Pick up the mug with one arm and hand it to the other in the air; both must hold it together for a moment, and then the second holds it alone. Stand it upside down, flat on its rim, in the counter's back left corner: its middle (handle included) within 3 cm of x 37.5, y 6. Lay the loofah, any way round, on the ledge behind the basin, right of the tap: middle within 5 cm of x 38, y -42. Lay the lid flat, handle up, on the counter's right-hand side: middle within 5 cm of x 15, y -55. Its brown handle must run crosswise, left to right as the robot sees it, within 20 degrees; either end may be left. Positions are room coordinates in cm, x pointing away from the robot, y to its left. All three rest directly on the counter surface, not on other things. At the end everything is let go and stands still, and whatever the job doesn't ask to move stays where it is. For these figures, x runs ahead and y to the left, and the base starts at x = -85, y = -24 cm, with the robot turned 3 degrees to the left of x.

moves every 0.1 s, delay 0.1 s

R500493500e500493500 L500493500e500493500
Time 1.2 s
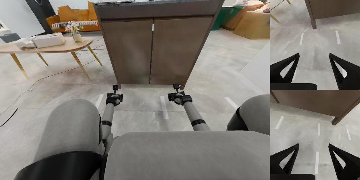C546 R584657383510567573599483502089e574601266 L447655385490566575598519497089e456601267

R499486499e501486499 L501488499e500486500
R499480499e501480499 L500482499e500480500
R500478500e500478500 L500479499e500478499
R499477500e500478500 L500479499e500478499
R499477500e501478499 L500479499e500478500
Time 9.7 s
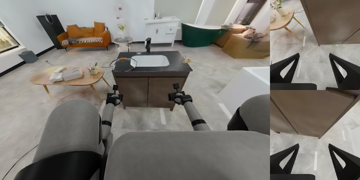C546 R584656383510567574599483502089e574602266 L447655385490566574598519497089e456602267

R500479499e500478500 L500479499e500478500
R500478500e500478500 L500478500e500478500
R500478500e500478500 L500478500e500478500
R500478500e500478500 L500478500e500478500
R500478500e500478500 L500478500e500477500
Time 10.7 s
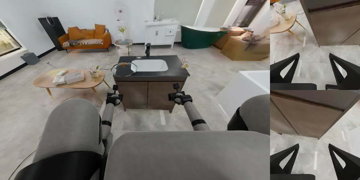C546 R584656383510567574599483502089e575602266 L447655385490566575598519497089e456602267

Re500499500 Le500499500
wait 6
R505494496 L506493500500502499500
R511489491500501501500 L512487500501503499500
R526479483499503502500 L525474499501507497500
R538475475498504503500 L535468496501509496500
R546470471499505502500 L540462496501511496500
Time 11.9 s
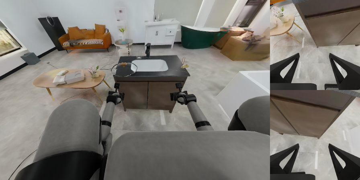C546 R589650379510568573599485500089e578602262 L454648385496565576598517491089e455602266

R543470469499504502500 L542462495501511496500
R541470468498503503500 L542461495501511496500
R542469468498504503500 L542460496501512495500
R542467470499504502500 L542459496502512496500
R540469470499503503500 L541454499503511496500
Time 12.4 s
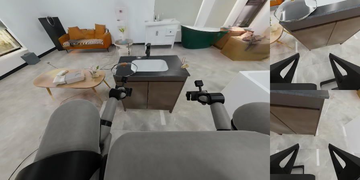C546 R611634364512569571599490492089e586601250 L476630382516564576596509472089e453602265

R540469469498504503500 L543454498502512495500
R541468470498504502500 L541455498502512496500
R539466471499503502500 L543454499503512496500
R540467470499503503500 L543454499502511495500
R539467470499504503500 L542455498502511495500
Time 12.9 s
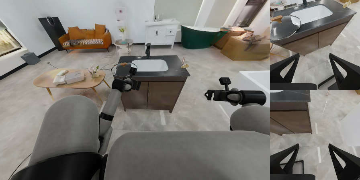C546 R635616347514572568599496485089e595596243 L498608380536560571588504452089e452598272

R539468471498504503500 L542454499503511495500
R538469472498503502500 L531465499502508497500
R538471472498503502500 L521475499502505497500
R528479479499503502500 L511486499501503498500
R519486486 L506493499
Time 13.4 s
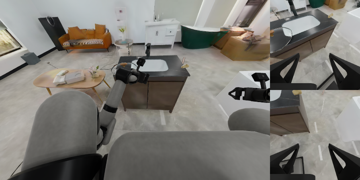C546 R652602335515573567598499479089e602589239 L511595379547556568582501443089e455595279

R507494493 L503495500
R503498496 L502496500
R501498498 L502496500
R501498498 L502497500
R501498498 L501498500
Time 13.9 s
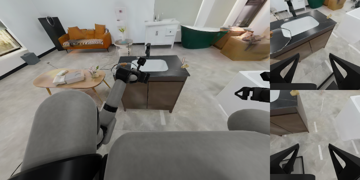C546 R655600333515573566598500479089e604587238 L512594379548556568582501442089e455595279

R501498498 L500498500
R501498498
R501499499
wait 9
B505501500
B509503500
B514504499
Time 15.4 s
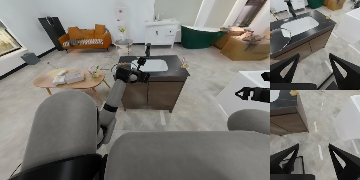C546 R655600333515574566598500478089e604587238 L512594379548555568581501442089e455595280

B517505499
B518505499
B519505499
B519505499
R500498500 B519506499
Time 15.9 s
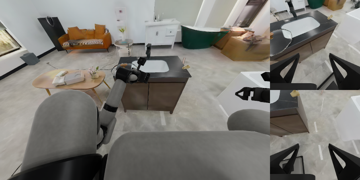C546 R655600333515574566598500478089e604587238 L512594379548555568581501442089e455595279

B519506499
B518506499
B518506499
B518505499
B518505499
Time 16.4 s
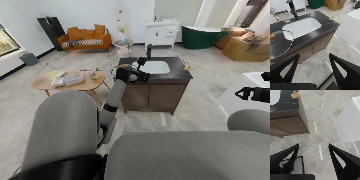C546 R655600333515574566598500478089e604587238 L512594379548555568581501442089e455595279

B518505499
B519506499
B519506499
B519506499
B519506499
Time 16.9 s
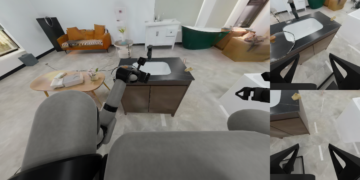C546 R655600333515573566598500478089e604587238 L512594379548555568581501442089e455595279

B518506499
B518505499
B518505499
B518505499
B518506499
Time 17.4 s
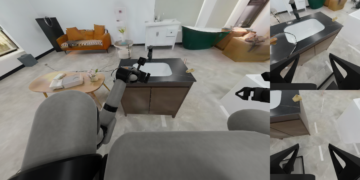C546 R655600333515573566598500478089e604587238 L512594379548555568581501442089e455595279

B518506499
B519506499
B519506499
B519505499
B519505499
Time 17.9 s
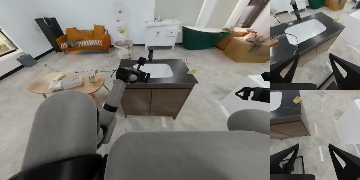C546 R655600333515573566598500478089e604587238 L512594379548555568581501442089e455595279

B518505499
B518506499
B518506499
B518506499
B518506499
